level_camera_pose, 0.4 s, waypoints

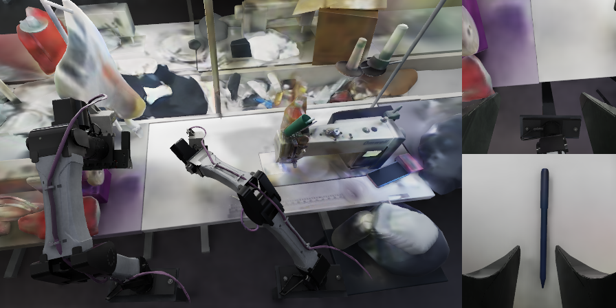R -139 866 531, -3 73 69, 100 -2 7, 38. L -347 595 362, -1 88 48, 100 -1 4, 87. Camera 901, 0 83 56, 100 1 0
R465717383497573569600498507038 L413649341499588548600499504087

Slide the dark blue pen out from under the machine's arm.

R466721386498572569600498505038
